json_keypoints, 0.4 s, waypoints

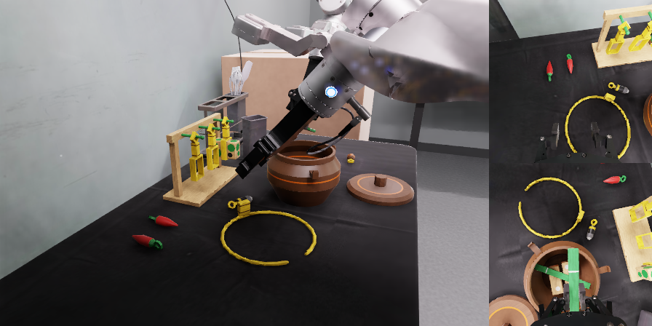R 489 -8 170, 15 41 -90, 98 -17 8, 13. L 480 249 172, 66 -7 -75, -10 -100 0, 49. Camera 275 695 364, 42 -83 -37, -90 -44 -2
{"right": {"points": [471.0, -57.5, 277.9, 472.5, -5.0, 168.7, 505.1, -10.6, 171.5]}, "left": {"points": [400.4, 256.9, 261.0, 476.7, 214.9, 171.7, 483.3, 283.1, 171.5]}}

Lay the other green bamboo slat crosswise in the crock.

{"right": {"points": [464.3, -46.5, 280.3, 477.5, 8.3, 173.9, 496.6, 2.7, 175.3]}, "left": {"points": [400.3, 256.9, 260.8, 476.7, 214.7, 171.5, 483.3, 283.6, 171.4]}}
